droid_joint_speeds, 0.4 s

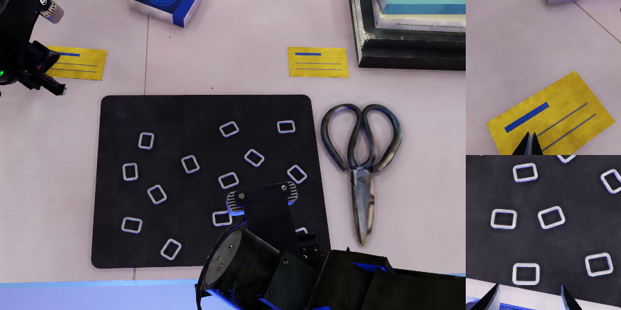R joints 62 82 40 -24 29 45, 209 -83 47, 57 9 -82, 17 -98 1, 41. L joints -4 120 74 0 23 25, 515 194 25, 57 -46 -68, -62 -79 1, 0. Camera 4 -7 703, 46 -7 -89, -4 -100 5

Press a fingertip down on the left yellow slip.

[0.00, 0.00, 0.00, 0.00, 0.00, 0.00, 0.54, 0.00, 0.04, -0.02, 0.07, 0.00, 0.00, 1.00]
